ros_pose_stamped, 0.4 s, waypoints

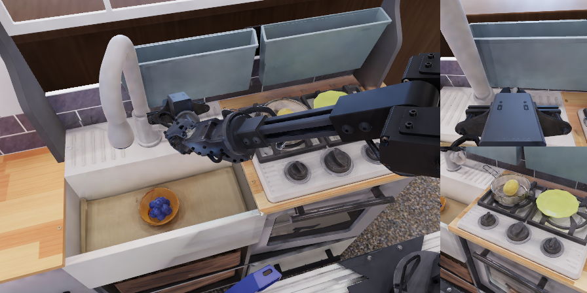R 380 266 84, 89 13 -44, 12 -99 -6, 11. Camera -13 282 482, 58 -15 -80, -24 -97 1
pose: {position: {x: 0.3798, y: 0.2655, z: 0.0842}, orientation: {x: -0.848, y: -0.035, z: -0.526, w: 0.057}}
gripper: {position: 0.0113}

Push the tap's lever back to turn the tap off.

pose: {position: {x: 0.3890, y: 0.2655, z: 0.0902}, orientation: {x: -0.886, y: -0.033, z: -0.458, w: 0.059}}
gripper: {position: 0.0000}
